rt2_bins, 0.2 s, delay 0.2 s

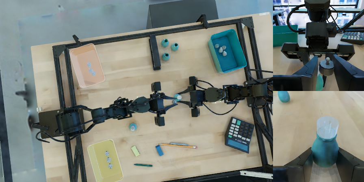R 33 -76 26, 9 88 -47, 100 -10 1, 28. L 17 -30 119, -5 -98 -19, -100 5 -2, 19. Camera 34 131 1009, 6 -1 -100, -15 -99 0

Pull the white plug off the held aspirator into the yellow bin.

0 128 128 128 128 128 128 206 118 148 131 141 126 111 238
